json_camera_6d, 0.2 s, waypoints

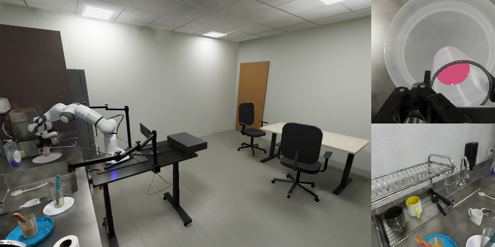R -1427 268 1753, 0 97 25, -19 25 -95, 68. Camera 984, 0 -97 -26
{"arm": {"position": [-1.427, 0.268, 1.753], "rotation": [0.982, 0.048, -0.181, -0.187, 0.250, -0.950], "gripper": 0.068}}

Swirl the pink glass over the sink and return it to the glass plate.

{"arm": {"position": [-1.430, 0.271, 1.755], "rotation": [0.982, 0.050, -0.181, -0.188, 0.253, -0.949], "gripper": 0.027}}
